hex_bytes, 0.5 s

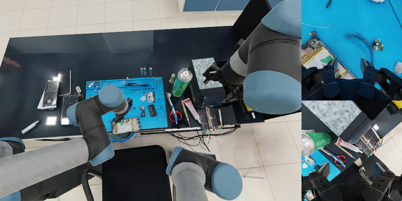R 248 466 199, 0 100 -4, 78 -3 -62, 85. L -135 713 162, 0 100 0, 53 0 85, 47. Camera 755, 0 95 32, 100 0 0

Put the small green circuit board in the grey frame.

80080080080080080000392396F81380C7EFCFB72E
